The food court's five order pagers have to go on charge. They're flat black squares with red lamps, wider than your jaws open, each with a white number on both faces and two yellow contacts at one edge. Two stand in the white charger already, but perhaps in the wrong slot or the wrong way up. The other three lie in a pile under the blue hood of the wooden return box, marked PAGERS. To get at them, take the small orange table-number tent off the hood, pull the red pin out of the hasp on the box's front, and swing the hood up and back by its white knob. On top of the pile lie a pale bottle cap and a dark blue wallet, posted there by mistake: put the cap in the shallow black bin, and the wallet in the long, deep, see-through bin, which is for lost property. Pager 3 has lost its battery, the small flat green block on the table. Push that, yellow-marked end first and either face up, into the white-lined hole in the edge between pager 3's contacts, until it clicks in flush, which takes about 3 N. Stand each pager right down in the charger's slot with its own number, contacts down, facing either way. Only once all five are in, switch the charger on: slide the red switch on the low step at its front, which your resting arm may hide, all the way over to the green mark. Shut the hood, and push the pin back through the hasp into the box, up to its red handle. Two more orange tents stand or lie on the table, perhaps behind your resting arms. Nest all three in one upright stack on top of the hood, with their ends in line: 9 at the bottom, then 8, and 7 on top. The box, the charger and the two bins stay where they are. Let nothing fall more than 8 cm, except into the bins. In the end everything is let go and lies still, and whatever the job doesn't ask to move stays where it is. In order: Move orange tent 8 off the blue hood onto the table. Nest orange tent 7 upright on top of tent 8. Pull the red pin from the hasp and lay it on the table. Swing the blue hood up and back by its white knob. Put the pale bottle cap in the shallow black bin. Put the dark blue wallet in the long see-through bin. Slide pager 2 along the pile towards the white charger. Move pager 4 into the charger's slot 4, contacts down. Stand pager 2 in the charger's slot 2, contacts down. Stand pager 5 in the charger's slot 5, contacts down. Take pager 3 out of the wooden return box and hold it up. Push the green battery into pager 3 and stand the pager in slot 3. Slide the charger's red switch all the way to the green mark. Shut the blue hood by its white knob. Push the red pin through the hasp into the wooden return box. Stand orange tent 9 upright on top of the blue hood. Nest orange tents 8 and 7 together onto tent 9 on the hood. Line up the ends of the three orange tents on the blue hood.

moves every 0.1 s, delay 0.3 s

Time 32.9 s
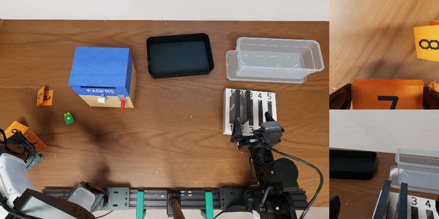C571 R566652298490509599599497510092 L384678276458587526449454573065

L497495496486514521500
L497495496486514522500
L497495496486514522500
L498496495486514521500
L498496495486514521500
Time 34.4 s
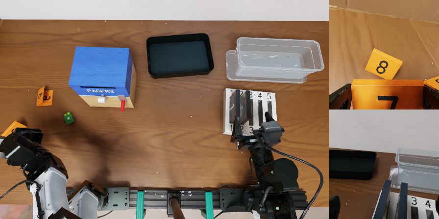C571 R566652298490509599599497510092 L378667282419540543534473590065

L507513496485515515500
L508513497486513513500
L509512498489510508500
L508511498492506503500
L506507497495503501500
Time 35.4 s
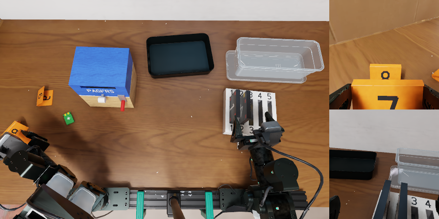C571 R566652298490509599599497510092 L379668282421526555557501582065

hold
L500498500
hold
hold
hold
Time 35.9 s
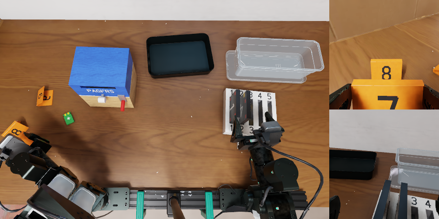C571 R566652298490509599599497510092 L380669281421527555558502582065

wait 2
L494496503501499501500
L488492507502499502500
L479494514
L471494520
L465493524
L464494526501501500500
L463495526
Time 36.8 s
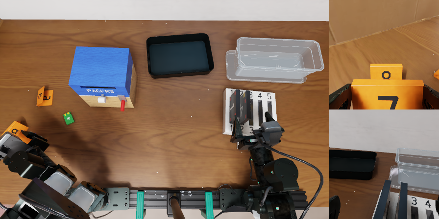C571 R566652298490509599599497510092 L374668285421525555558502582065

L462494526
L467497522
L472497519
L483502511
L491505505
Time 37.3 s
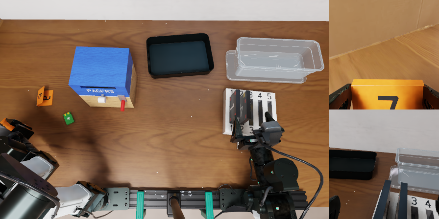C571 R566652298490509599599497510092 L362666294420524556558502582065

L496509502499500498500
L497510501
L498517500
L500524499499500498500
L501526498498500496500
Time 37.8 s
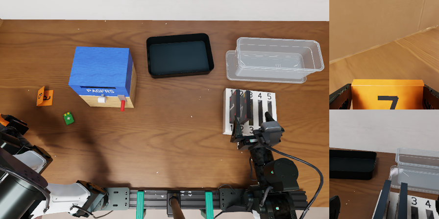C571 R566652298490509599599497510092 L359667296421525556558502582065

L502526498498500495500
L500521499499500497500
L500522499
L501521498498500497500
L501519498498500497500
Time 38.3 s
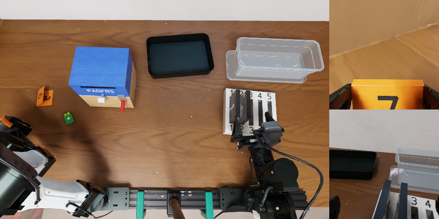C571 R566652298490509599599497510092 L359672296420524556558502582065

L500517499
L500518499
L500516499
L500512499
L499508500
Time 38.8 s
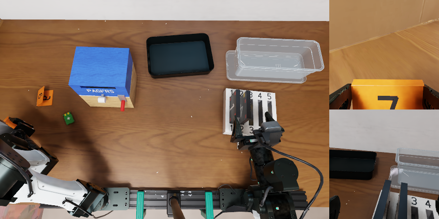C571 R566652298490509599599497510092 L359677296421524556558502581065

L498506500500500499500
L498506500
L498507500500500499514
L498507500499500498506
L499507500
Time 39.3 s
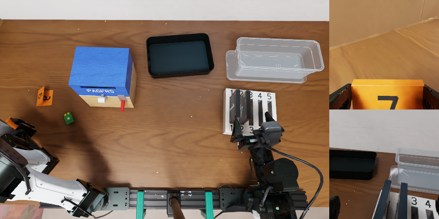C571 R566652298490509599599497510092 L359678296421524556558502581068

L499507500
L499506500
L498505500
L498502501
L498499502
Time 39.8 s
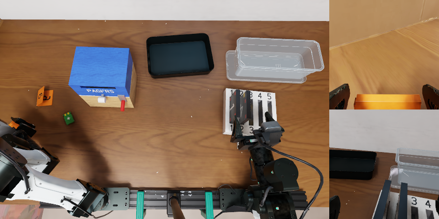C571 R566652298490509599599497510092 L359679296421525556558502581072

L499498502
hold
hold
hold
hold
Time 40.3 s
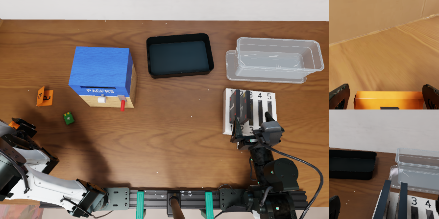C571 R566652298490509599599497510092 L358680296421526556558502582072

L500499500501500500519
L500499500501500500519
L500499500500500500510
hold
hold
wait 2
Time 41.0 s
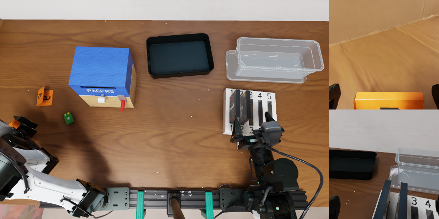C571 R566652298490509599599497510092 L358680296421526555558502582090

hold
L504491498501500502500
L508483495502500503500
L520479488501501502491
L532481482500501500491
L528489485499501499482
L532494493498505499482
L538501499497509498482
L548502503496513498482
L535502504497511499484
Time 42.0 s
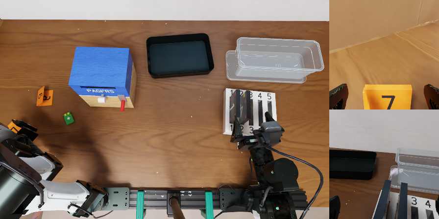C571 R566652298490509599599497510092 L367672291422525557559502581063

L536502504496511499492
L540505504494512498500
L549503504494515498500
L534500503497511500500
L534500503497511501500
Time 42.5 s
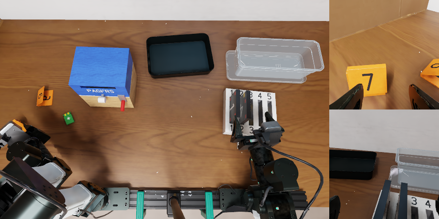C571 R566652298490509599599497510092 L381672292431531565569502572045

L540505503495512499500
L548503502495514499500
L532499502498510501500
L531500502498510501500
L537505501495511499500
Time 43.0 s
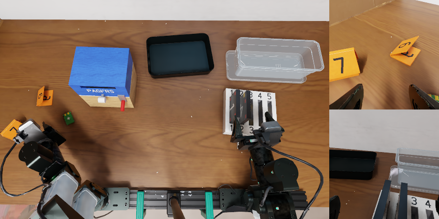C571 R566652298490509599599497510092 L398670295444535575581503559045

L544502502495513500500
L542496503497512501500
L540496503497511501500
L538494504498510501500
L521489504501505501500
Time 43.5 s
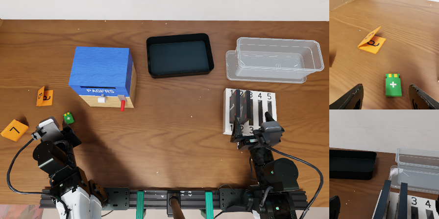C571 R566652298490509599599497510092 L414671296460541582591504542045

L520487504501504501500
L526489504500505500500
L536489505499508499500
L520489504501503500500
L519488504501502500500
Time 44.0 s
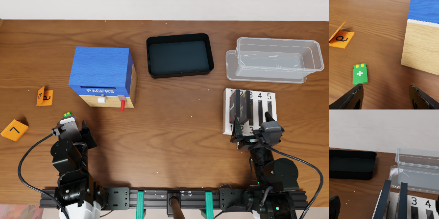C571 R566652298490509599599497510092 L432671298477546586597505523045

L525491503499504499500
L535491505498508499500
L520493503499503499500
L521494503499503499500
L525493504499504499500
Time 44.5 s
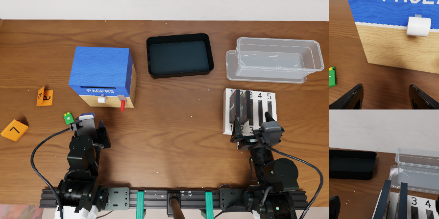C571 R566652298490509599599497510092 L445669299490548587599504509045

L530493505498506499500
L523493505499504499500
L518493508500502499500
L514495509501501499500
L512496509500501499500
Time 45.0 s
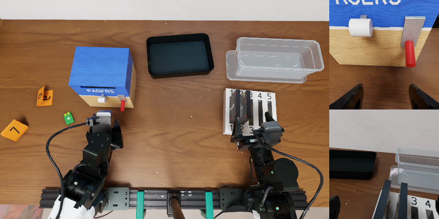C571 R566652298490509599599497510092 L457668300501553585600503497045

L509497508
L509496508501501499500
L506495506
L503497506
L502497508
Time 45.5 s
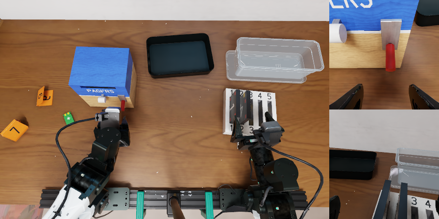C571 R566652298490509599599497510092 L462669303504554584600502494045

L502500510501500500500
L501501508
L500500506
L499497504
L499496504
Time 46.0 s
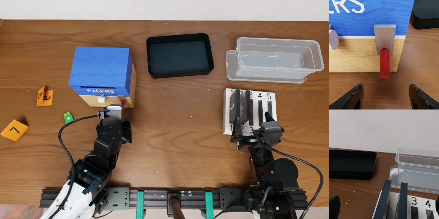C571 R566652298490509599599497510092 L463670305505554584600501493045

L499496503
L500496503
L500497503
L500497502
L499498501
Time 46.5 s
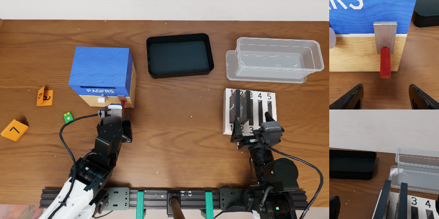C571 R566652298490509599599497510092 L463670305505554584600501493045

hold
hold
L499504507499499501500
L500508514
L500509511
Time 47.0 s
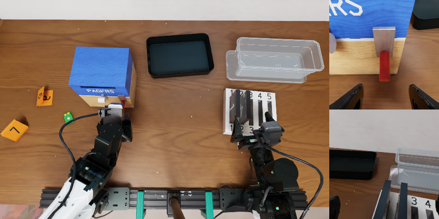C571 R566652298490509599599497510092 L463669305505553584600501493045

L500511508
L501507509
L502510508
L503509507
L503507506500502499500
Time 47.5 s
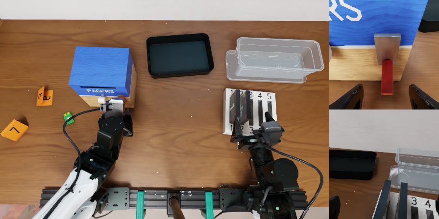C571 R566652298490509599599497510092 L462671311503553584600502495045

L502506505
L502507504
L502510503
L502509502
L502506500
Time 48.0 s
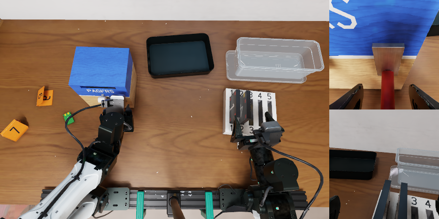C571 R566652298490509599599497510092 L463673314503552585600502495045

L502503499
L502502499
L502502499
L502502499
L501502499
